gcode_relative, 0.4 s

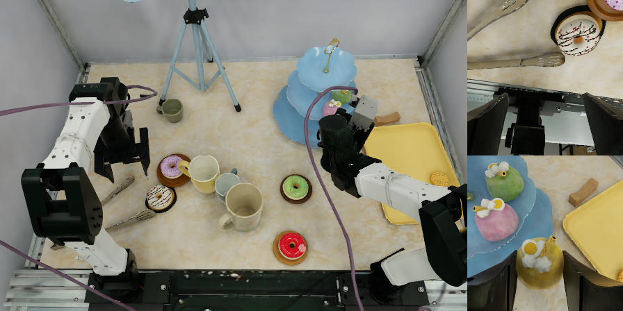R 377 -249 148, 85 -43 -32, -47 -88 -7, 44. L 249 308 144, -6 0 -100, 22 -98 -1, 79. Camera -172 9 979, 49 4 -87, 1 -100 -4

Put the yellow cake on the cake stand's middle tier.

T1 G91 G1 X-5.2 Y52.7 Z11.4 A0.6 B-1.7 C4.2 S42.0
T2 G91 G1 X0.0 Y0.0 Z0.0 A0.0 B0.0 C0.0 S79.7
